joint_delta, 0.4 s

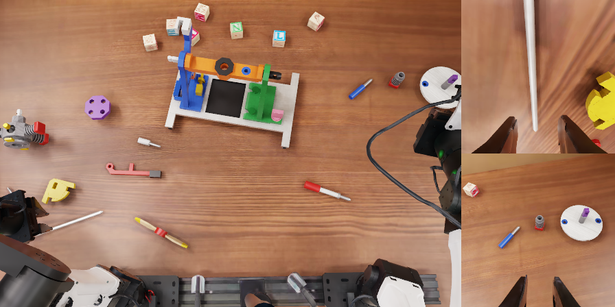R joints -18 54 49 -32 -4 -2, 300 -334 248, 78 -18 -59, -24 -97 -1, 19. L joints 58 93 57 -62 9 -49, 147 436 68, 8 -20 -98, 95 31 2, 31. Camera 37 35 886, 30 0 -95, -1 -100 -1

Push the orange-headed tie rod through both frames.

R501509487505530516499 L502505488501510493501
